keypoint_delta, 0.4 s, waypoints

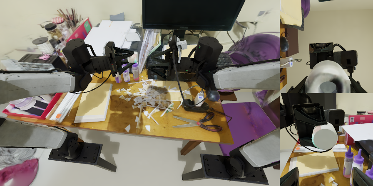R 37 315 386, -98 2 22, 22 2 98, 63. L -50 300 399, 97 0 26, 0 -100 -1, 42. Camera 562, -4 80 60, 100 5 0

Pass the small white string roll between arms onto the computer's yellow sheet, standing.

R495497501501498490499498499 L503506500500546501499462499
